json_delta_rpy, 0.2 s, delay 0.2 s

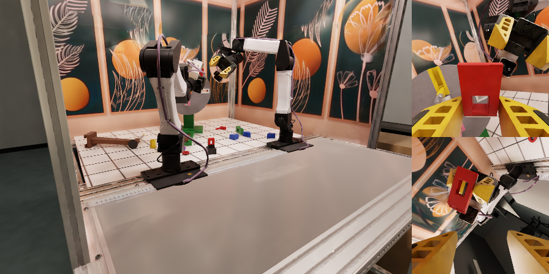R 229 -50 356, -24 91 -33, -63 -41 -66, 55. L 257 35 319, 55 -79 27, -73 -62 -29, 34. Camera -667 608 328, 80 -54 -26, -55 -83 0

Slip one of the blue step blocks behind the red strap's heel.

{"right": {"position": {"x": -13.0, "y": -8.5, "z": -8.3}, "rotation": {"roll": 0.3, "pitch": -7.4, "yaw": 2.4}, "grip": 0.67}, "left": {"position": {"x": 18.6, "y": 10.6, "z": -2.9}, "rotation": {"roll": -0.3, "pitch": 5.5, "yaw": 4.9}, "grip": 0.25}}
